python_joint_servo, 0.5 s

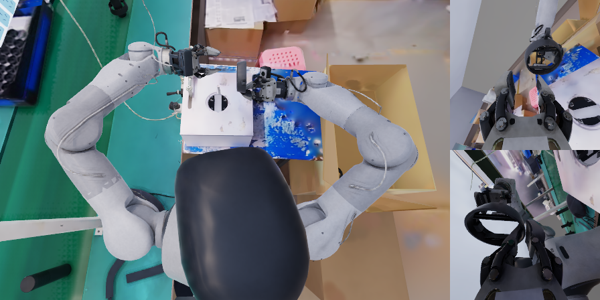R joints 40 -58 -65 -87 141 5 70, 453 -52 316, -2 100 -3, -57 -3 -82, 6. L joints 151 59 -132 -71 36 -18 67, 509 30 391, 0 -100 0, -66 0 -75, 44. Camera 48 3 960, 28 0 -96, 1 -100 0
right.servo_j([0.698, -1.006, -1.142, -1.516, 2.469, 0.080, 1.223])
right.gripper.move(0.006)
left.servo_j([2.636, 1.030, -2.310, -1.243, 0.631, -0.307, 1.171])
left.gripper.move(0.044)

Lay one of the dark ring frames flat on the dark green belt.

right.servo_j([0.697, -1.007, -1.139, -1.515, 2.470, 0.079, 1.223])
right.gripper.move(0.000)
left.servo_j([2.643, 1.090, -2.337, -1.252, 0.585, -0.280, 1.112])
